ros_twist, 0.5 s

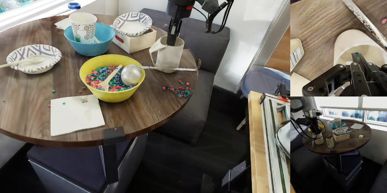R 472 -59 74, 0 1 -100, -13 99 0, 4. Camera 362 524 382, 21 -71 -67, -92 -37 10

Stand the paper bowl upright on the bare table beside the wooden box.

twist: {linear: {x: 0.000, y: 0.002, z: 0.000}, angular: {x: 0.00, y: 0.00, z: 0.00}}
gripper: {position: 0.022}
